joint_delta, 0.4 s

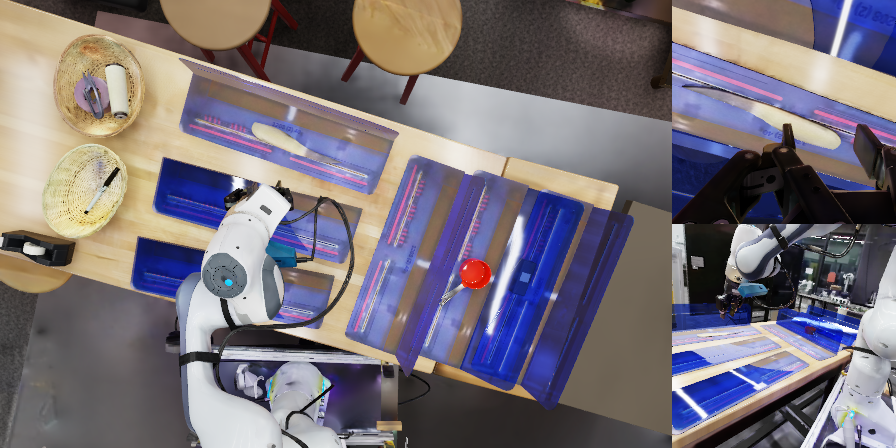R joints 12 -4 -7 -134 -8 149 8, 575 38 135, 32 -4 -95, -2 100 -5, 48. Camera 650 -110 1101, -16 0 -99, 0 -100 0

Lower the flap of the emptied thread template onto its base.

R477449456473558455417499
